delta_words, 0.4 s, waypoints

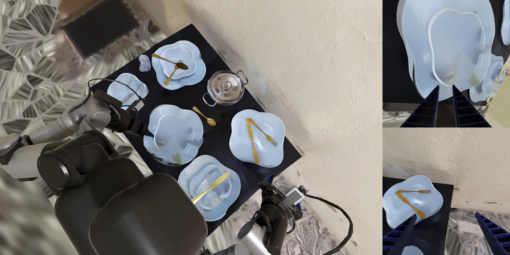R 338 880 9, 54 59 61, 73 4 -68, 103. L -176 998 222, 55 83 -8, 79 -55 -28, 25. Camera 1098, 0 97 25, 100 0 0

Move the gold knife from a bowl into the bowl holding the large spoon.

L right 124 down 2 near 108 cw 18 tipleft 5 open 1
